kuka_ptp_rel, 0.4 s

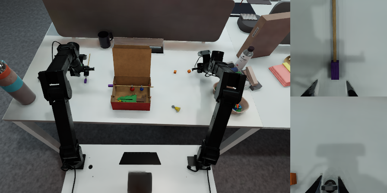R joints -12 129 96 -14 -15 -18, 581 -376 43, 69 13 -72, 19 -98 1, 17. L joints 7 128 112 -61 1 4, 480 353 55, 20 1 -98, 5 -100 0, 31. Camera -182 -1 871, 54 -2 -84, 0 -100 3

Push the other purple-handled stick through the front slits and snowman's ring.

R: PTP_REL {A1 -0.10, A2 -0.03, A3 0.06, A4 -0.29, A5 -0.27, A6 0.01}
R: GRIP(11.4)
L: PTP_REL {A1 -0.18, A2 0.83, A3 -3.04, A4 3.89, A5 -0.13, A6 -0.54}
L: GRIP(30.3)
